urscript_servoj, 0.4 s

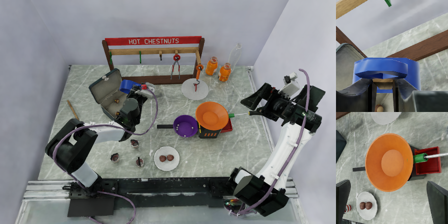R joints -37 61 74 -62 -44 0, 247 -340 308, 80 28 -54, -6 -85 -52, 88. L joints -37 93 39 55 -32 29, 413 129 206, 100 -7 3, -5 -88 -47, 16. Camera -175 17 953, 52 -4 -85, -2 -100 3
servoj([-0.6409, 1.0618, 1.2996, -1.0848, -0.7747, 0.0053]) # right
rq_move(3) # right
servoj([-0.6519, 1.6248, 0.6799, 0.9646, -0.5629, 0.5144]) # left
rq_move(209) # left

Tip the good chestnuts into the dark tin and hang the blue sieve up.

rq_move(1) # right
servoj([-0.6753, 1.6876, 0.8823, 0.7090, -0.6455, 0.3345]) # left
rq_move(255) # left
